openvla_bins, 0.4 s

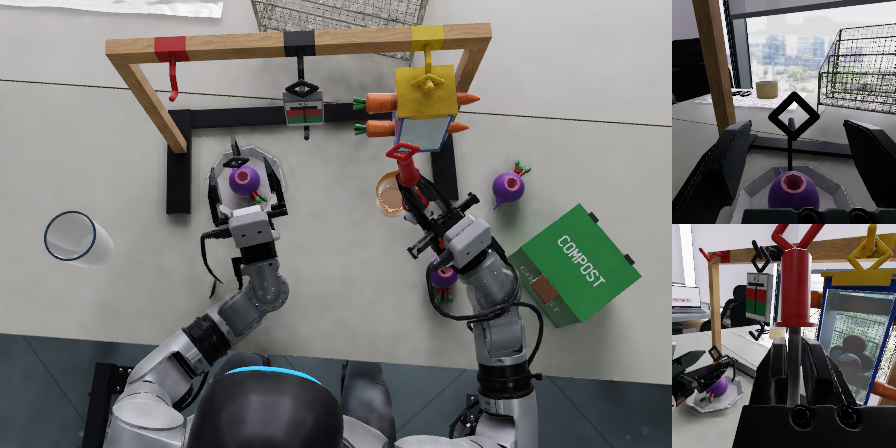R 86 -55 755, -62 -79 -5, 78 -62 7, 8. L -133 -75 873, -23 -97 7, 97 -23 7, 66. Camera 927, 0 -25 -97

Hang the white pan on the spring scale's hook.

128 128 128 128 128 128 0 127 122 128 128 128 128 213
